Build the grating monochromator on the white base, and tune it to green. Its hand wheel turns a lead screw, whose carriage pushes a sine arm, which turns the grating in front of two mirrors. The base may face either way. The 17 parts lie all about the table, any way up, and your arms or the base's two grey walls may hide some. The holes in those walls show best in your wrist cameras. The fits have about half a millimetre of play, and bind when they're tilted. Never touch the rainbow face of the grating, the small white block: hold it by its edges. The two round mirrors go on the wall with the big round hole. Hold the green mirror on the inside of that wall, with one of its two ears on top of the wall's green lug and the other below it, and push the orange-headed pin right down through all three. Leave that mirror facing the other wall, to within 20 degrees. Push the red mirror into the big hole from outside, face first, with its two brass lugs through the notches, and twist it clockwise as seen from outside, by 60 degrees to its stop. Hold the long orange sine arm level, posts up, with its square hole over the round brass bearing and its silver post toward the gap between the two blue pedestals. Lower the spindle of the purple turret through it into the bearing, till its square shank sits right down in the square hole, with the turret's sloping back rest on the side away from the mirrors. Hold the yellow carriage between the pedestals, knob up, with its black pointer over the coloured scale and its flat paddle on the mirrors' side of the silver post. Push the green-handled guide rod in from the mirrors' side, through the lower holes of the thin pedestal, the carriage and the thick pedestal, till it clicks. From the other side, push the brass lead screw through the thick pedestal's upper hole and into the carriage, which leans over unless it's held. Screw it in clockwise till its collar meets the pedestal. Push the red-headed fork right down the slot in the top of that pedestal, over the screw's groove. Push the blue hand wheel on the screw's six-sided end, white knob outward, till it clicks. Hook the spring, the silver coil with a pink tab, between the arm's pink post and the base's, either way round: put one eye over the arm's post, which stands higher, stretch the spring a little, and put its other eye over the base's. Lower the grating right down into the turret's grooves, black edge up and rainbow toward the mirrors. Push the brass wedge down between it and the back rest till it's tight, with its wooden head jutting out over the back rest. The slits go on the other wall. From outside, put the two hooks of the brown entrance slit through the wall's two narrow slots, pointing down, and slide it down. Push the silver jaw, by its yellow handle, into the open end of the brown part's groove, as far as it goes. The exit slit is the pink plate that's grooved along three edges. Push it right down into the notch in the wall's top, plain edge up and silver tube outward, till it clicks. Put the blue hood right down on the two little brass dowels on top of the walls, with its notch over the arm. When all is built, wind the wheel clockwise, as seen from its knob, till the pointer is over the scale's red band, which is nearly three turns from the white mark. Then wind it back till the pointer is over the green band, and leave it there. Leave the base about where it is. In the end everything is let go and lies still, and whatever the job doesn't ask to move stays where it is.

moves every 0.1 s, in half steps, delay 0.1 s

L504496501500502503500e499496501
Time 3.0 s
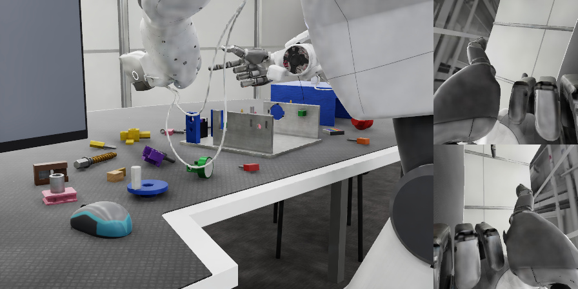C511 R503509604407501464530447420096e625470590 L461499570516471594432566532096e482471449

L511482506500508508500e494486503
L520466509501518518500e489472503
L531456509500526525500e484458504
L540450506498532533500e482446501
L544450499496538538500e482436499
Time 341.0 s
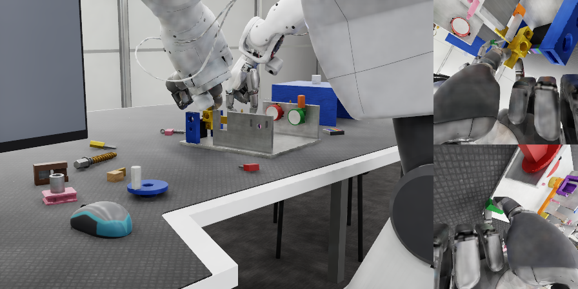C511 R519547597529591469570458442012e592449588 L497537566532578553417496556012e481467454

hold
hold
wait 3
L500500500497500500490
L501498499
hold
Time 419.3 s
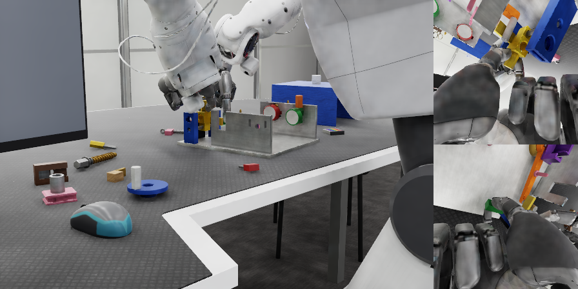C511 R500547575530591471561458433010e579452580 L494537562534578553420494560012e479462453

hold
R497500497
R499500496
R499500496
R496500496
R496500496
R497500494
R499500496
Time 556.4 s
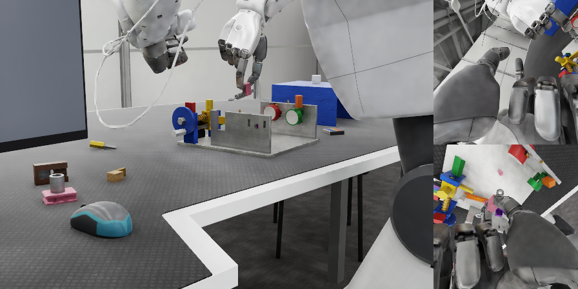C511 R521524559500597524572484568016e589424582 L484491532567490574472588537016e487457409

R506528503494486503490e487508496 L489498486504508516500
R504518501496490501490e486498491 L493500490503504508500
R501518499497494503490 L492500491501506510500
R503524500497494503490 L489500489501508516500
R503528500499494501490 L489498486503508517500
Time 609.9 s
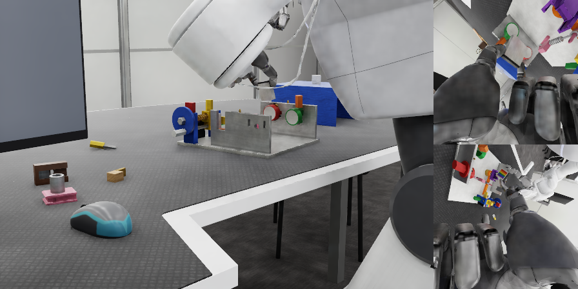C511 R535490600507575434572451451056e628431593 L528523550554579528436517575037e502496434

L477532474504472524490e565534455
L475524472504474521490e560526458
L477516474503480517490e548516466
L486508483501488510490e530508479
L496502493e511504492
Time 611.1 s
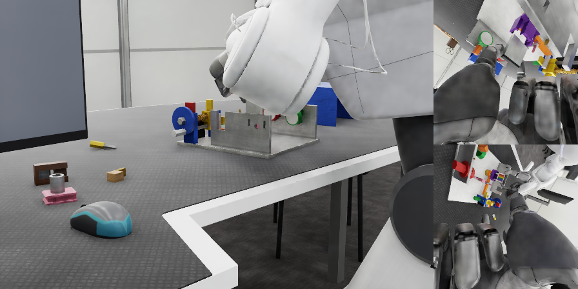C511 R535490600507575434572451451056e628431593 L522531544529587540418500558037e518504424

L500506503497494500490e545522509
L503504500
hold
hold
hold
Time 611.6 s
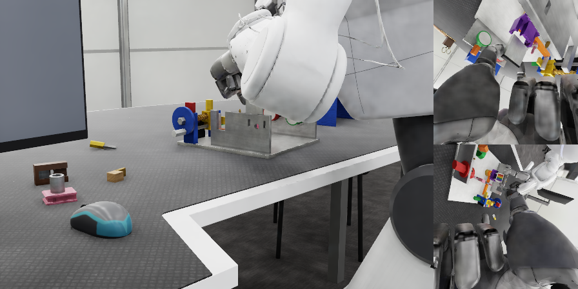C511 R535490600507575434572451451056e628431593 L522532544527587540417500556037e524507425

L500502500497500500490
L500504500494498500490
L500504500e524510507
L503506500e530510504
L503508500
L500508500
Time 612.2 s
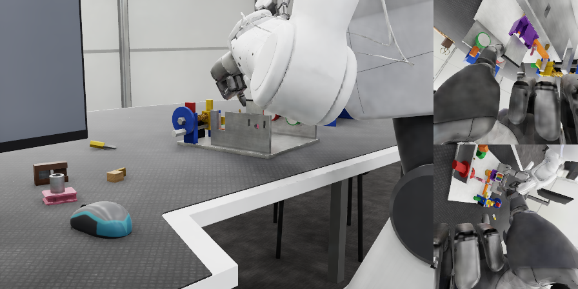C511 R535490600507575434572451451056e628431593 L522533544527588539416502555037e527508426

L500508500
L500508500
L499510499e518506501
L500510497e518506501
L501510499
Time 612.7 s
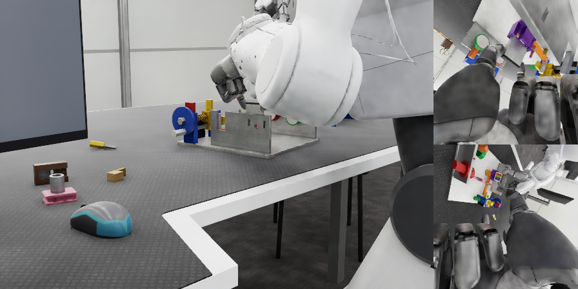C511 R535490600507575434572451451056e628431593 L522534544527588539417501555037e529509426

L500510500
L500510500
L500508500
L500506500
L500506500
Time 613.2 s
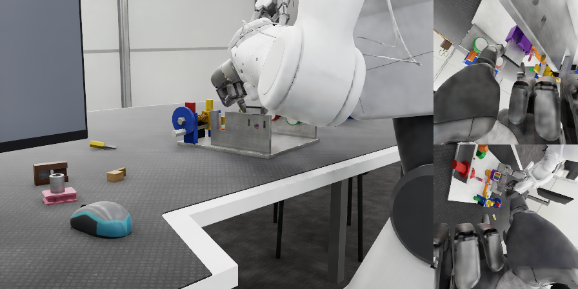C511 R535490600507575434572451451056e628431593 L522536544527588539416502555037e530509426

L500508500
L500510500
L499506499
L499504499
L500506500
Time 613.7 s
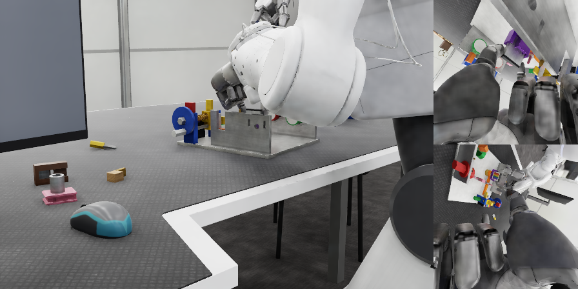C511 R535490600507575434572451451056e628431593 L522538544527588539416502555037e530509426

L500508500
L500508500
L500504500
hold
hold
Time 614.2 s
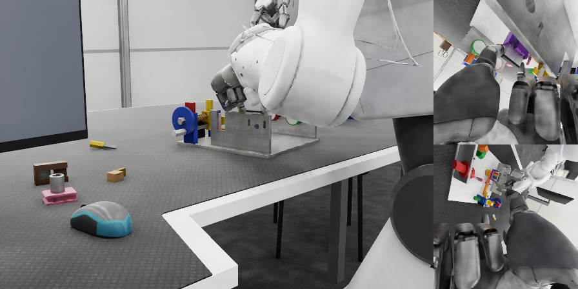C511 R535490600507575434572451451056e628431593 L522539545527588539416501555037e530509426

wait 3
L499502499500500500521
L499502499500500500521
L500502500500500500513
L500498500
hold
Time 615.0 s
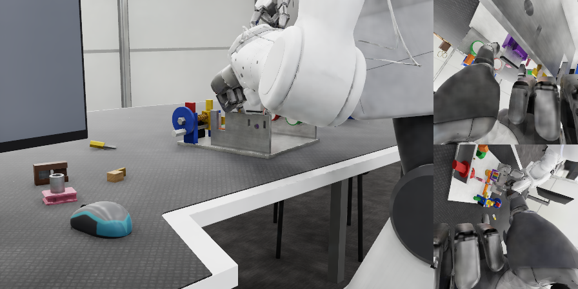C511 R535490600507575434572451451056e628431593 L522539544527588538416502555052e530509425

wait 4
L493492493
L487486487
L484486484
L487490487
L487492484499500501500
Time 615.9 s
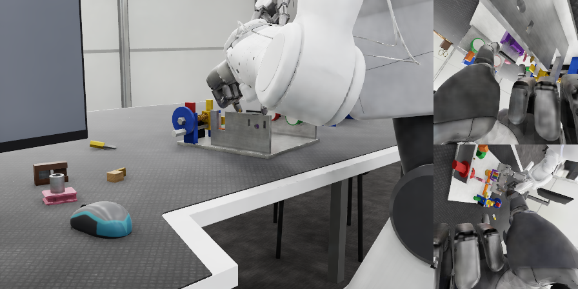C511 R535490600507575434572451451056e628431593 L520537542527588539416501555052e529508423

L485490482496502501500
L482490482
L482488482497500503500
L483490480
L483490480496500501500
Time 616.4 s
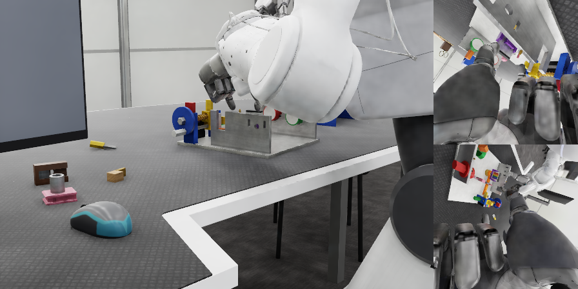C511 R535490600507575434572451451056e628431593 L515534537526589537417501555052e527506420

L486492483494500503500e506500494
L483492483496500504500e509500494
L483492483496500504500
L480494480493500504500
L482494479494500503500
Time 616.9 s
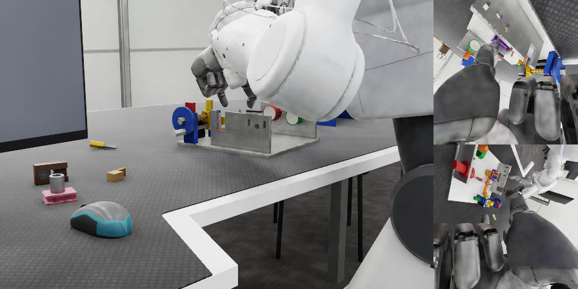C511 R535490600507575434572451451056e628431593 L511531533523592533417501555052e526505418

L482494479494500503500
L482494479493500504500
L480494480494500506500
L482494482496500504500e506500494
L483496480494500503500e510502496
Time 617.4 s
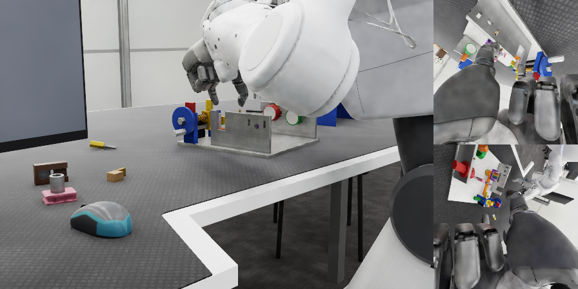C511 R535490600507575434572451451056e628431593 L506529527520594528417501555052e524503415

L483498480494500503500
L480496480494500503500
L480496480494500503500
L483496480494500503500
L483498480493500504500
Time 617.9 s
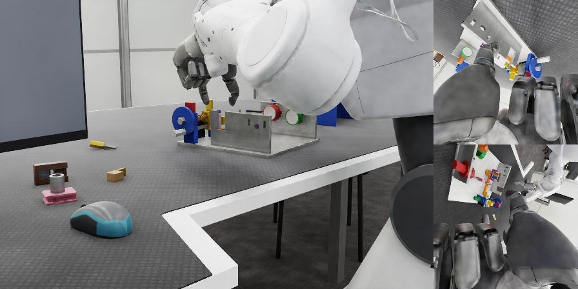C511 R535490600507575434572451451056e628431593 L501528522517596524416502555052e524502413

L480498480494500506500
L482496482
L483498480494500503500
L482500479493500504500
L480500480496500504500
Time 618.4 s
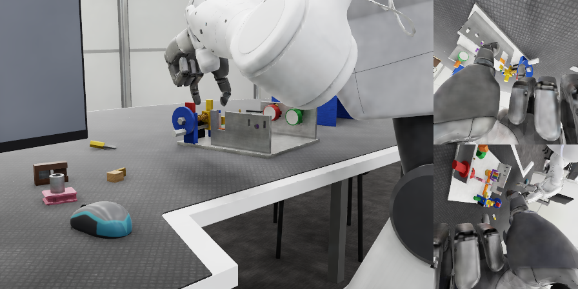C511 R535490600507575434572451451056e628431593 L496527517514597519416501555052e522499410

L480500480494500503500
L480498480494500503500
L480500480496500504500
L482500479494500503500
L482500482494500503500
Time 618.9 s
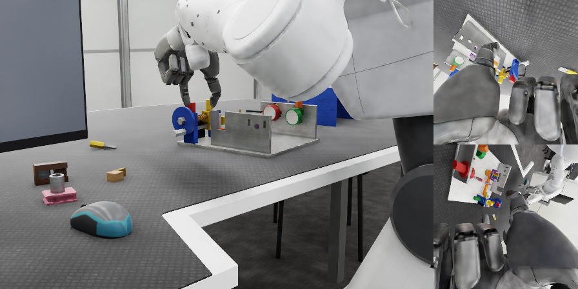C511 R535490600507575434572451451056e628431593 L491527512511598515416501555052e519496407

L482500482496500504500
L480502480496500504500
L479502479494500503500
L479500479493498504500
L482500479494498506500
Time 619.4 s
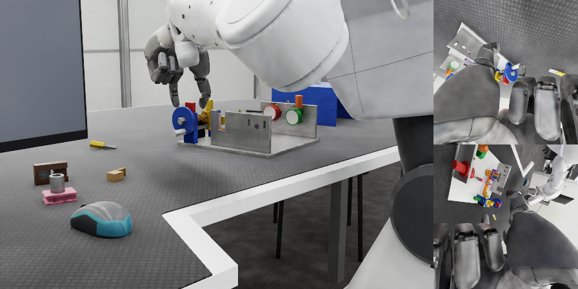C511 R535490600507575434572451451056e628431593 L486527507507599510416501555052e517493404

L480502480496500504500e487478484
L480502480494500503500e484476484
L480500480494500503500
L480502480496500504500
L480504480496500504500
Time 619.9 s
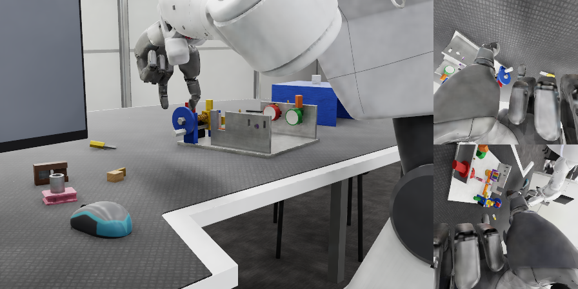C511 R535490600507575434572451451056e628431593 L481527501504600506416500554052e515488401

L480504480496500504500
L480504480496500504500
L480504480494498503500
L479504482494498503500
L480504480494500506500
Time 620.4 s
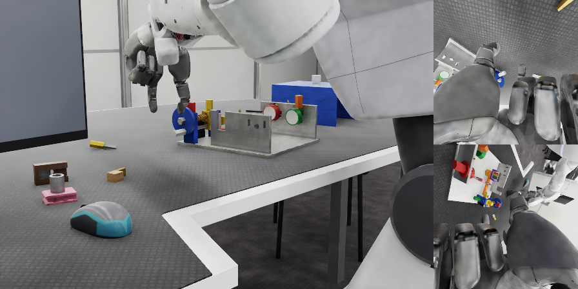C511 R535490600507575434572451451056e628431593 L475528496501600502416500554052e513485398

L482502482496500504500e489476489
L482506482496500504500e487478490
L479508482496500504500
L480510480494500503500
L480510480496498504500
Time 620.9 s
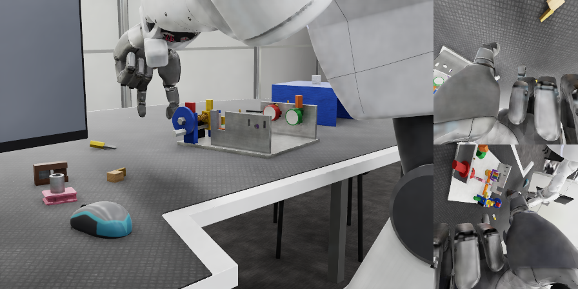C511 R535490600507575434572451451056e628431593 L470530492497600497416499554052e511480396

L479510482496498504500
L482510482494500503500
L482508482496500504500e487476493
L480508483496500504500e487474493
L482512484496500504500
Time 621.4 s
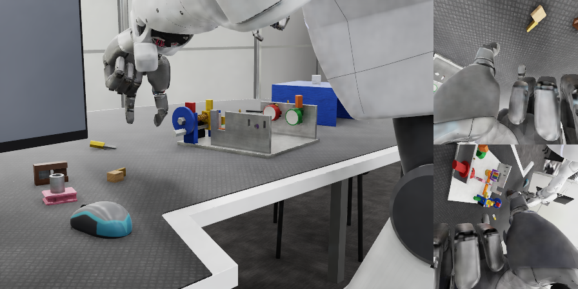C511 R535490600507575434572451451056e628431593 L465532487494600493415498553052e510476394

L484516484496500504500
L484518484
L484516484497500503500
L486514486496500504500e487480499
L487514487e484478499
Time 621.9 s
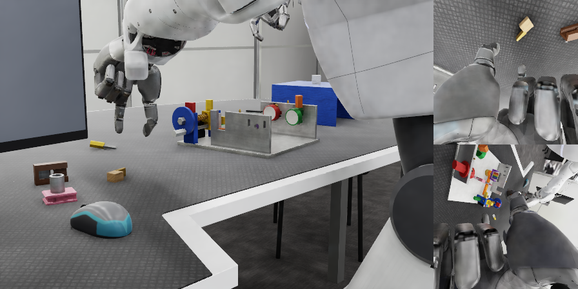C511 R535490600507575434572451451056e628431593 L461536483491599490415497553052e509474393

L486510489497498503500
L489510489496498501500
L490510490
L492508491497500503500
L493508496e490486501
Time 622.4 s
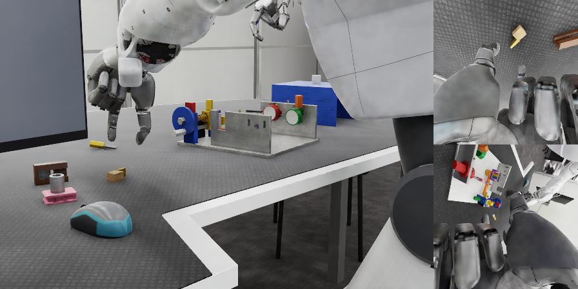C511 R535490600507575434572451451056e628431593 L458539480489599488415497553052e507471393

L494510497e487486501
L494508497
L496508496
L496508496
L497508497
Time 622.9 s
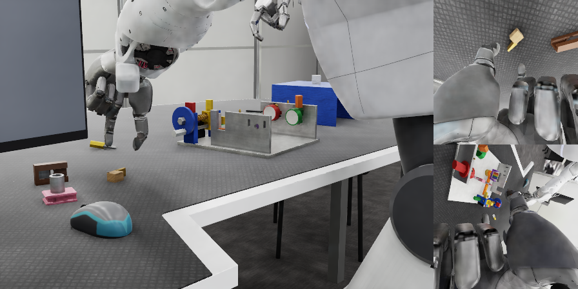C511 R535490600507575434572451451056e628431593 L457541479488598487415497553052e505469394

L499508499
L496508499499500501500
L497508497e492492503
L497506497e490488501
L494506497
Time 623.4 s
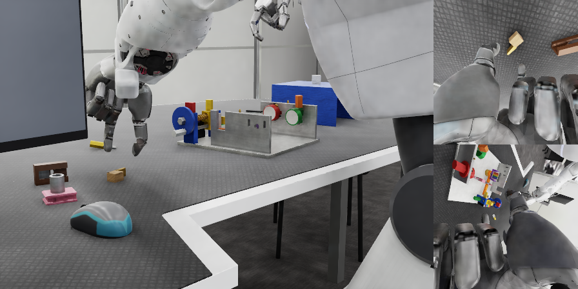C511 R535490600507575434572451451056e628431593 L457543478488598486415497553052e505469394

L496506499
L497506497
L497508497499500501500
L499506499
hold
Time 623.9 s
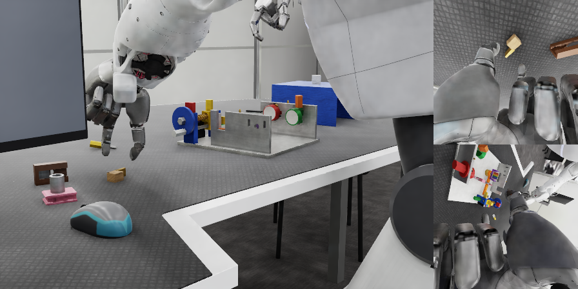C511 R535490600507575434572451451056e628431593 L456545478487598486415497553052e504469394

Le494492500
Le494492500
hold
hold
hold
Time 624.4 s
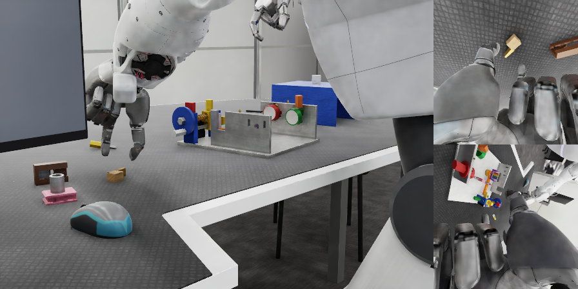C511 R535490600507575434572451451056e628431593 L456545478487598486415497553052e504469394

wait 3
L499508499500500500481
L499514499500502500481
L501516499500502500492
L501512499
L499510499
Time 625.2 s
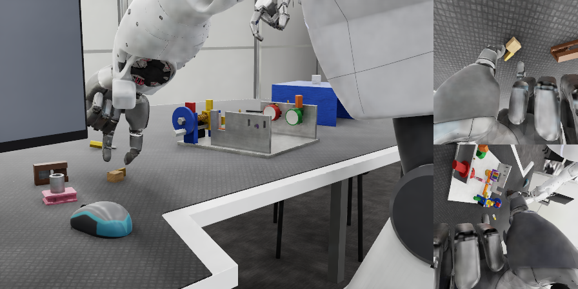C511 R535490600507575434572451451056e628431593 L456548477487598486415497553034e504469395

L499512499e492494503
L500512500e492492503
L499508499501502501500
L499508499
L500508497
